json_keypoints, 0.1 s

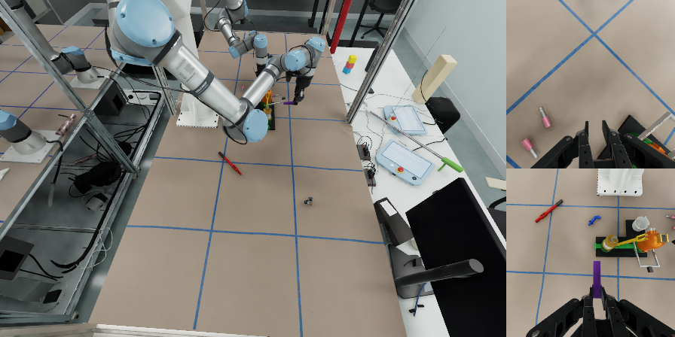R 592 -134 239, -12 -1 -99, -2 100 0, 20. L 416 231 77, 12 0 -99, 69 -72 8, 30. Camera 402 -1118 1009, -2 56 -83, 100 6 1
{"right": {"points": [607.2, -133.4, 357.6, 592.9, -154.0, 238.6, 592.0, -114.3, 238.5]}, "left": {"points": [402.1, 231.3, 195.9, 433.4, 213.2, 78.8, 399.1, 248.8, 74.6]}}

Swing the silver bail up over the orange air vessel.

{"right": {"points": [607.3, -133.4, 357.6, 592.7, -144.2, 238.5, 592.2, -124.2, 238.4]}, "left": {"points": [457.3, 175.3, 225.5, 493.4, 153.8, 110.4, 471.0, 197.9, 105.8]}}
